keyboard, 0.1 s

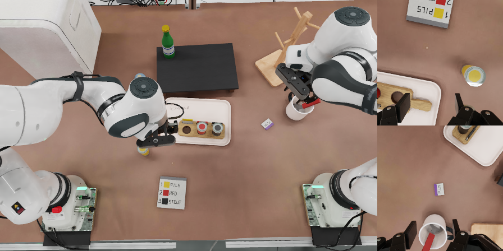R 358 775 407, 0 100 0, -57 0 82, 58. L -121 892 295, -2 100 -3, -99 -2 -14, 68. Camera 1037, -1 94 35, 100 2 0

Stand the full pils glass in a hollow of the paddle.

L> a11 f4 s4 e1 x1
